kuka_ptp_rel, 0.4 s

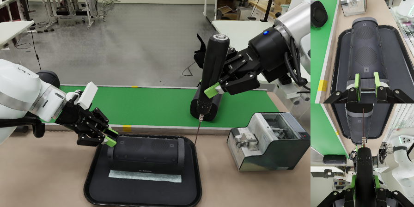R joints 12 -40 4 -144 56 112 89, 335 -126 324, 0 77 -64, -100 0 0, 37. L joints -8 -17 -9 -150 -72 124 129, 368 121 115, -6 -78 -63, -100 8 0, 30. Camera -51 -4 576, 79 -1 -62, 0 -100 1

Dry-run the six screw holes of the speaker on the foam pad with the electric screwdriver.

R: PTP_REL {A1 -2.52, A2 1.48, A3 -6.25, A4 1.60, A5 -4.34, A6 -5.13, A7 -3.85}
R: GRIP(0.4)
L: GRIP(29.7)
